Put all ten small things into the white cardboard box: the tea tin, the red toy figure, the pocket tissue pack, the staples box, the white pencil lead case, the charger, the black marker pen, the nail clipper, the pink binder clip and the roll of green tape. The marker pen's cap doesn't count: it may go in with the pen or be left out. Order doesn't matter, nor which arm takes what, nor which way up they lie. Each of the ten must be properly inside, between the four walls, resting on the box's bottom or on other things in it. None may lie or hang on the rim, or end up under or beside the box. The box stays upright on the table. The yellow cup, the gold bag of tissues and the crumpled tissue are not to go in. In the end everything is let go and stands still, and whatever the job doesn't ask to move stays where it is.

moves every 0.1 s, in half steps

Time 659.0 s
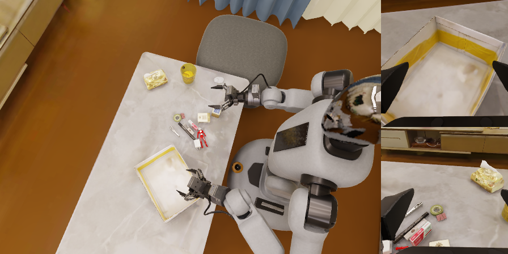C571 R522779383405527514515501599099e684754358 L490781282425557535543500590099e593746181

R506498509 L498506517500500500492
R511496520 L496512534498502499492
R522494538e519476534 L494520551493504496481e437530528
R527490549e524470539 L492522560490506494485e419532537
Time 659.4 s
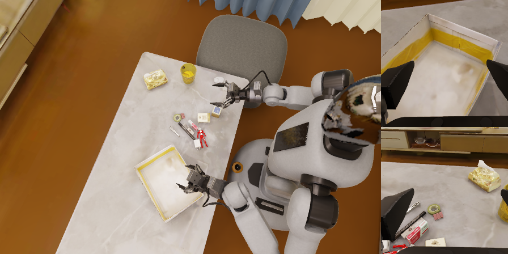C571 R525778388405527514515502599099e686752361 L489784289427560534544503590084e586751186

R532490554 L494524566488510493478
R533490556 L496526565489508490485
R533490558 L496526565490506492478e391498534
R534492560 L495526563488508493485
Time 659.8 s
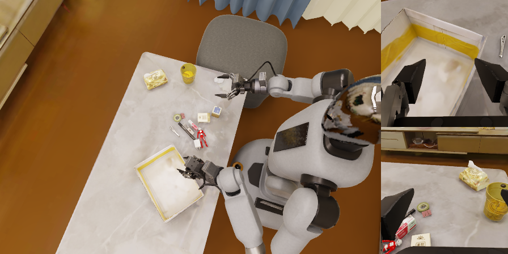C571 R531776398405527514515502599099e691746365 L490789303434567533549506587058e568755195

R536494559 L497528563490508492478
R536494559 L497528563490508492485
R533494558 L499530562489508490478e410486552
R531494556 L497528561489506490485e415484557
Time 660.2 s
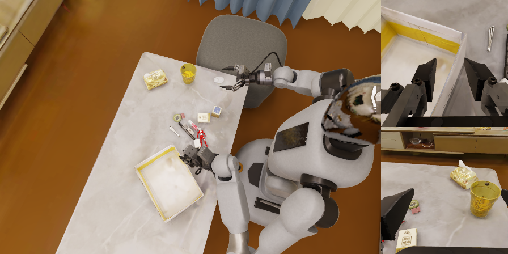C571 R538774409405527514515502599099e694742367 L490795316441574532555508583033e551754205

R525496543 L495528561491506490490
R519498534 L497530563491508490500
R511500518 L494532559491506490500e435482562
R504500509 L492532558491506490500e437476561
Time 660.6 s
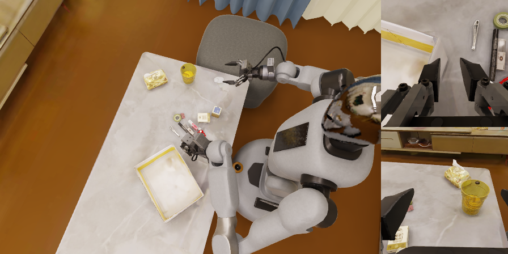C571 R541774414405527514515501599099e695740368 L491802329449580530560508580026e538752218

L488532557491506490500
L486534557491506490500
L485538555493506487500e449468560
L480540551493506487500e448460556
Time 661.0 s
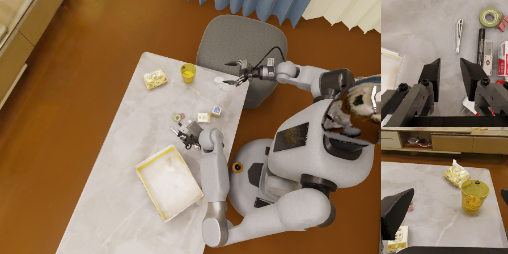C571 R541774414405527514515501599099e695740368 L490809341458586529565506576026e528747230

L471544542493506489500
L473550540493506489500
L474552527493504489500e464460546
L474544521494504491500e467460539
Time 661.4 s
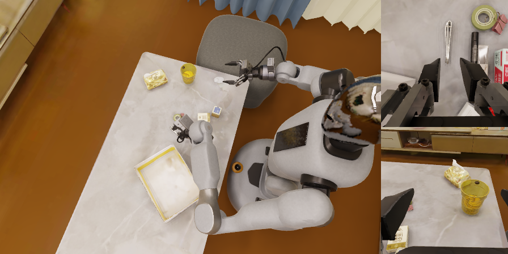C571 R541774414405527514515501599099e695740368 L486818350467590528569503572026e521741240

L472536511494504493500
L483522506
L486518503e481470515
L491518506500500498500e477462516
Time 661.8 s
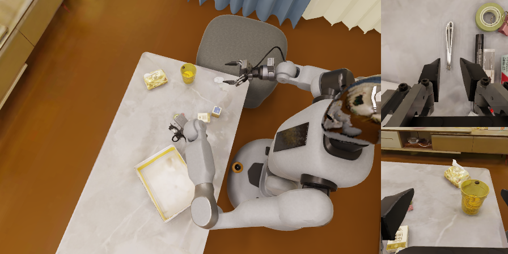C571 R541774414405527514515501599099e695740368 L484823351471592527570501571026e518736244

L489516505500502498500
L488514503
L493514504498500499500e484470518
L496514507e479460522
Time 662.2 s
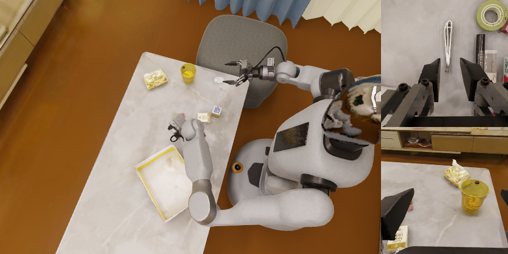C571 R541774414405527514515501599099e695740368 L483827353473592527571500571026e515732247

L486510503498502500500
L490512501
L494508500
Le492480508
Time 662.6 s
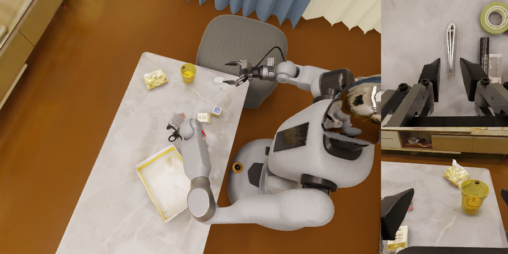C571 R541774414405527514515501599099e695740368 L482829353473593526571500570026e514729249

Le491480506
L496496501
L499498502
hold
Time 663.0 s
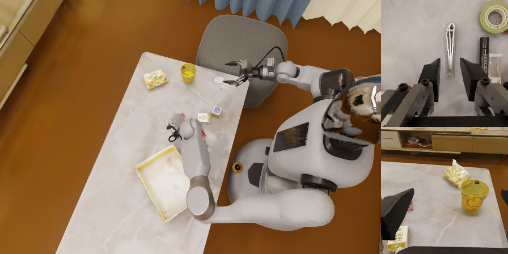C571 R541774414405527514515501599099e695740368 L482828353473593526571501570026e513727250

hold
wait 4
L495512505
L490526509
L495524505e495486520
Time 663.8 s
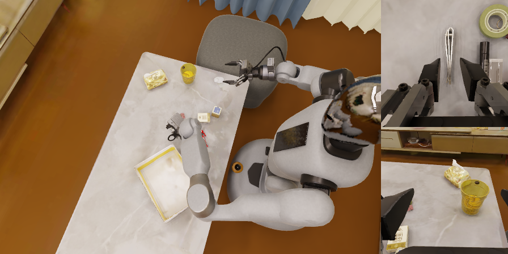C571 R541774414405527514515501599099e695740368 L481831354473593527571500570026e513728253

L496526501e493480520
L491518504
L490518502
L492518502
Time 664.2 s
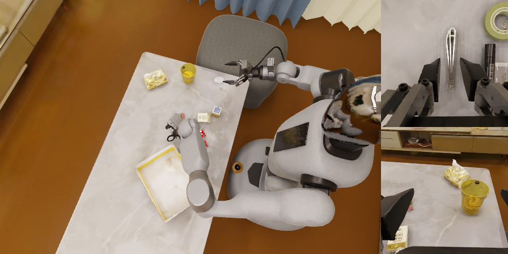C571 R541774414405527514515501599099e695740368 L479835355473592526571501570026e513726256

L499520502e498492517
L499518502e496488517
L494514501
L492512502
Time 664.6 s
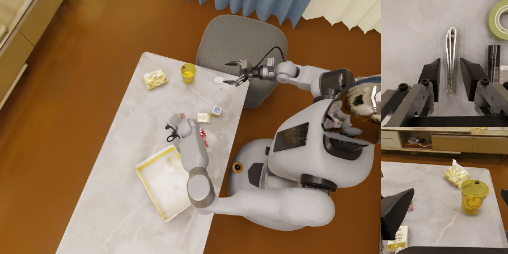C571 R541774414405527514515501599099e695740368 L479838356473593526571501570026e513725259

L498510500
L502506500500500498474
L502504500500502498474
L504502499500502498485
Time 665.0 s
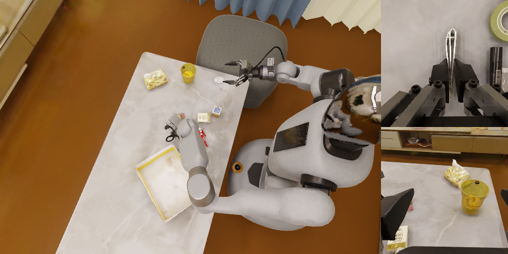C571 R541774414405527514515501599099e695740368 L478838356473593526571500570010e513725260

L504502499500500500492
L504502499500500500492
L504502501500500498492
L504502499
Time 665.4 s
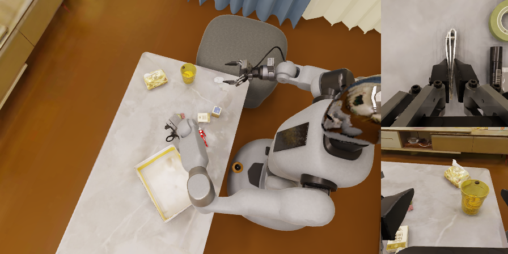C571 R541774414405527514515501599099e695740368 L479838356473593526571501570010e513725260

hold
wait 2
L501484498500500502492
L503468497
L502430493502504508492
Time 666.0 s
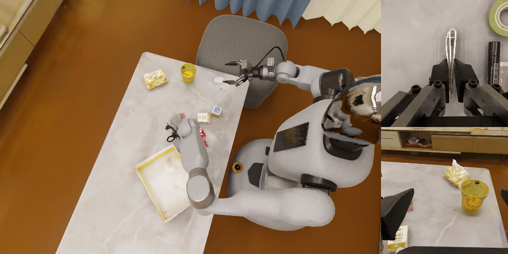C571 R541774414405527514515501599099e695740368 L480835355473593526571502570010e512723257

L501402489503506514492
L510392475506508515492
L520392464505510513492
L517406452503508512492e489432431
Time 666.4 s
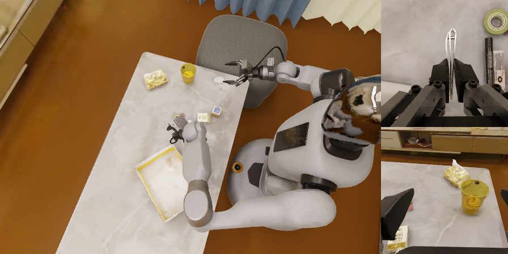C571 R541774414405527514515501599099e695740368 L480815347465589529574507567010e509713244

L517418454504508509492e494434437
L514440449501508506492
L507452447501506504492
L503458448501506504492
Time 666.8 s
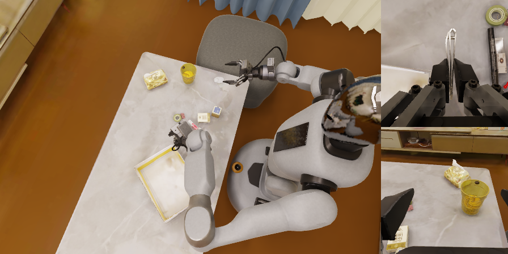C571 R541774414405527514515501599099e695740368 L482804336463588531576509564010e509703231

L503462446501504504492
L500472442500504502492e513454445
L497478441500506502492e515452447
L486488436
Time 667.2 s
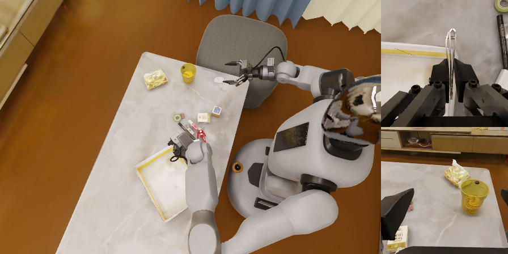C571 R541774414405527514515501599099e695740368 L482800325463587532578510562010e512696220

L486500437500504500492
L483518442500504498492
L477526448500504498492
L475542457499504496492e505490488
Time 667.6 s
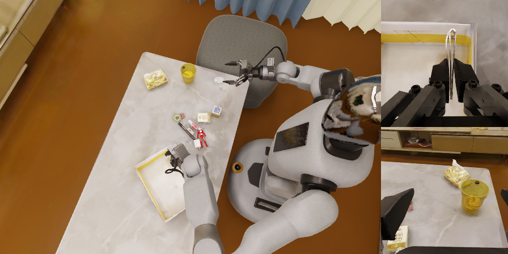C571 R541774414405527514515501599099e695740368 L479805313467588534580508559010e516695211

L472552462e500494502
L466556473500502498492
L469558483501502496492
L472564488499502494492
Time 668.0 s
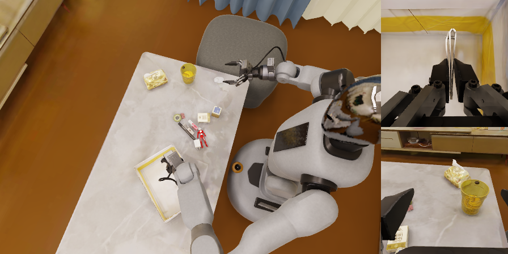C571 R541774414405527514515501599099e695740368 L475817308471589534582504557010e515696212

L473564492498502492492
L477558498499502494492
L476550496499502496492
L484542500499502496492
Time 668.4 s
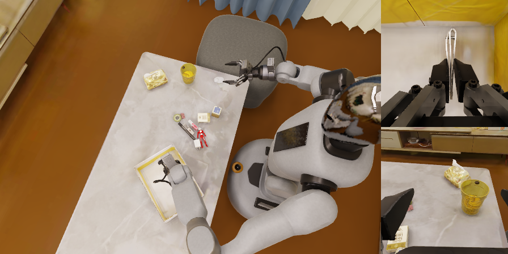C571 R541774414405527514515501599099e695740368 L473828308477591534584500555010e513701218

L485520500
L488516501500500500492
L489518505
L490520502500500498492e493504522
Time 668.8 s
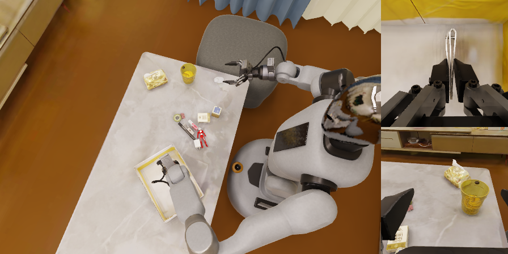C571 R541774414405527514515501599099e695740368 L472833308479592534584499555010e512704221

L492516502e493500520
L488512503
L488510503
L493512504500502498492
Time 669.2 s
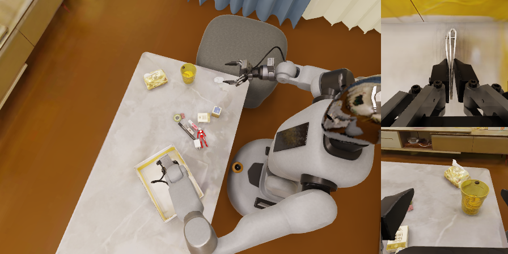C571 R541774414405527514515501599099e695740368 L472836309480592534584498554010e511704223

L494510501
L490504501500500502514
L494504500500500502513
L496500501500500502510
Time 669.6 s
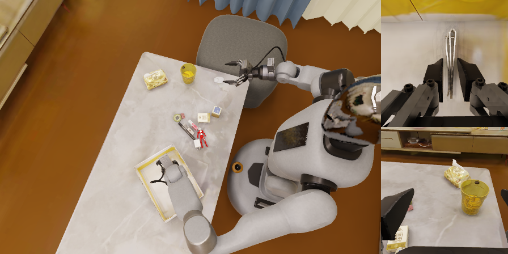C571 R541774414405527514515501599099e695740368 L471837309481592534584498554020e511705224

L494498501
L496498501
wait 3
L500482498
L503464495502500500500
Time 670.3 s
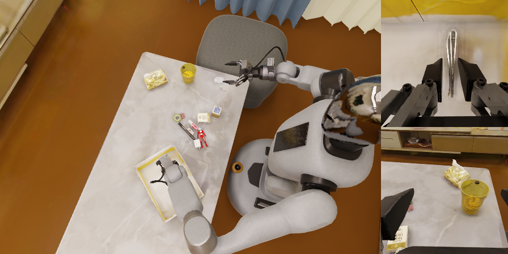C571 R541774414405527514515501599099e695740368 L471835308480592534584498554021e512704223

L503426495509496502500
L508400498516494504500
L514384515516494504500
L521384528513496503500
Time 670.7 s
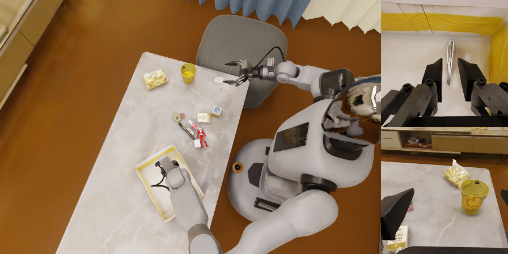C571 R541774414405527514515501599099e695740368 L471819307476589540581496558021e515696213

L528398546511496501500
L534418553506496500500
L544448559504498501500
L542466561
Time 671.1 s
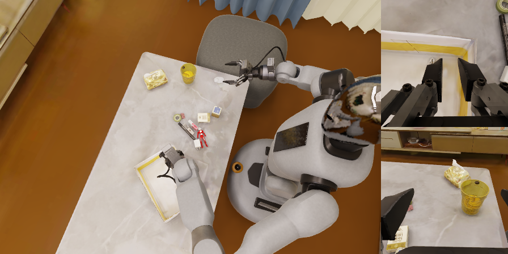C571 R541774414405527514515501599099e695740368 L477802318473586543579495561021e516691211

L546488561500498500506
L546496561500496500506
L552508559500498498506
L549514556498498499500
